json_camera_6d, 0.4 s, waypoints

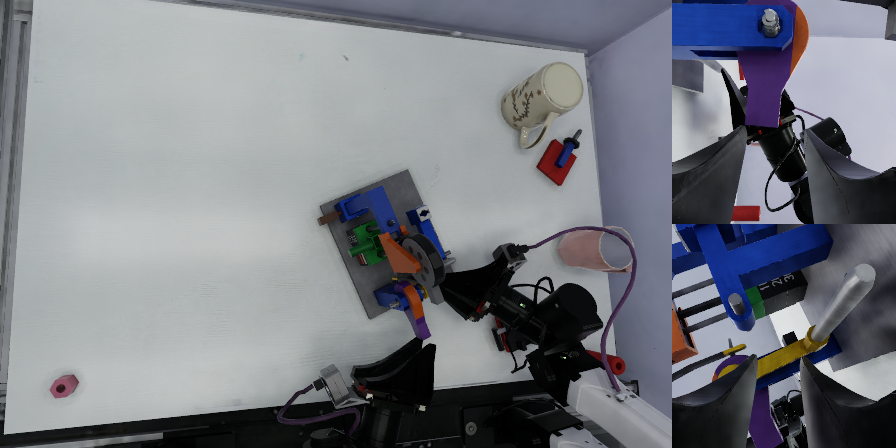R 178 101 675, -80 -54 26, -4 48 88, 31. L 129 192 612, 23 -96 16, 20 -11 -97, 43. Camera 700, 23 -12 -97
{"right": {"position": [0.178, 0.101, 0.675], "rotation": [0.593, -0.695, 0.406, -0.040, 0.479, 0.877], "gripper": 0.031}, "left": {"position": [0.129, 0.192, 0.612], "rotation": [-0.951, -0.259, -0.168, 0.201, -0.109, -0.973], "gripper": 0.043}}

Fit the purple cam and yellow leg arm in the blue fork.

{"right": {"position": [0.200, 0.120, 0.697], "rotation": [0.636, -0.638, 0.433, 0.005, 0.565, 0.825], "gripper": 0.032}, "left": {"position": [0.122, 0.218, 0.610], "rotation": [-0.953, -0.234, -0.191, 0.221, -0.109, -0.969], "gripper": 0.043}}
